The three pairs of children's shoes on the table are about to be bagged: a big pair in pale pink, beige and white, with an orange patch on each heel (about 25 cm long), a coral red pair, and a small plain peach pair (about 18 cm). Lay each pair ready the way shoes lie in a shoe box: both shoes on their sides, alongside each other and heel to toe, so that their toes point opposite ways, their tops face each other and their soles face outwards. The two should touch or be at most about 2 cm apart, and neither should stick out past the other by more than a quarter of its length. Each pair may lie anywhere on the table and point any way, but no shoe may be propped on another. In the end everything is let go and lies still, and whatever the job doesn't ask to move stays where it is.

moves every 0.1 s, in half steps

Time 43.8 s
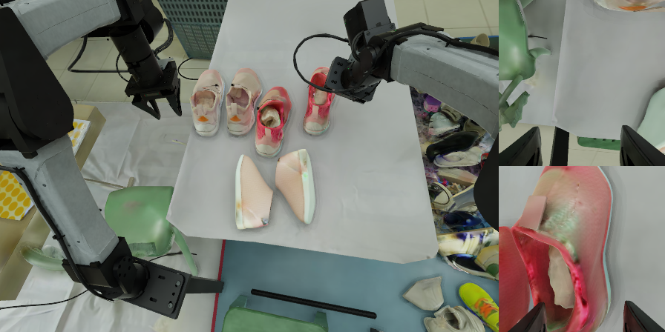C562 R532622360483585549592532478049 L434611344503598482600499508050

R502508501
R504508501
R504508501
R504508501
R504508501
R504508501
R504508501
R504508501
R502504501
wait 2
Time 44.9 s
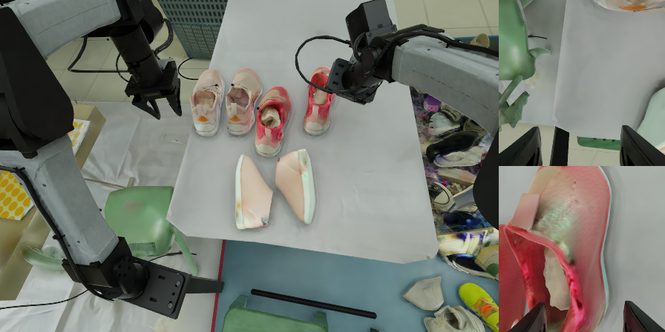C562 R532623360481586548592532479049 L434611344503598482600499508050

hold
hold
hold
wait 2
R498520509
R494540518
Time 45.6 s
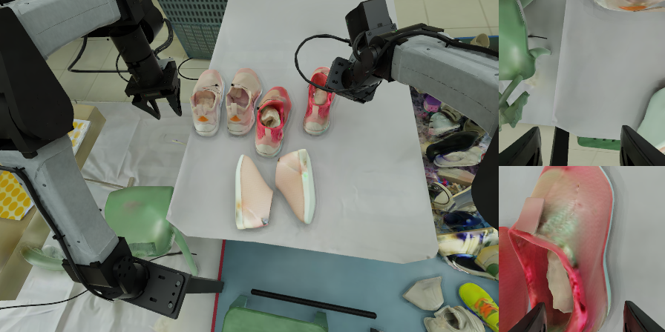C562 R532624361481585549592532479049 L434611344503598482600499508050

R491556523
R489558525
R489544525
R487530524
R488518517
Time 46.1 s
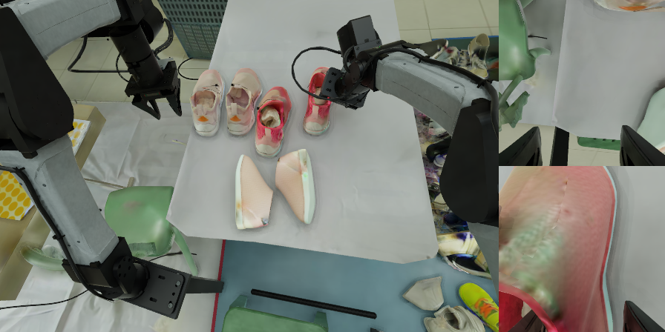C562 R531635366481586548592532478049 L434611344503598482600499508050

R489514513
R509490504504500501487
R530468497507500503487
R543478490506500501474
R557480489504502499479
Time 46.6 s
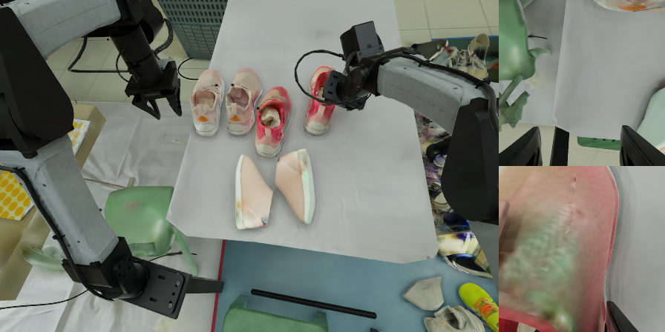C562 R533637366479585549592534480022 L434611344503598482600499508050

R548476493503502497473
R528476496503500497482
R514474497505500497487
R512474497504502499489
R512472497504504499490
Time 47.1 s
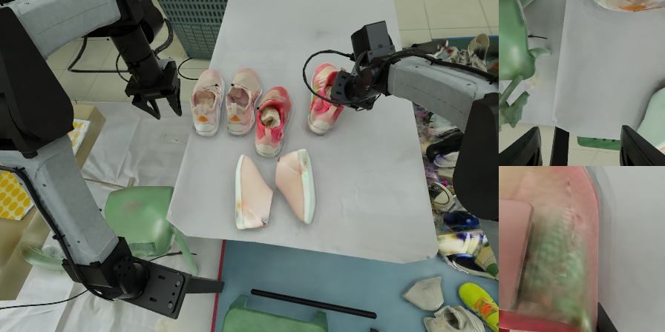C562 R536638366479585549592534481010 L434611344503598482600499508050

R512472497504504499490
R515452494507498496490
R518430490511492493490
R522412491520474487490
R524392499531458483491
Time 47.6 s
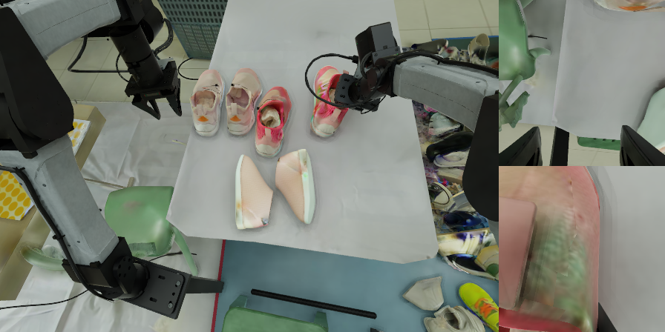C562 R539637363479585548595530488010 L434611344503598482600499508050

R522376507545440479491
R519366510554428475491
R515370505557420470491
R512380497556418467491
R509392494557418464491
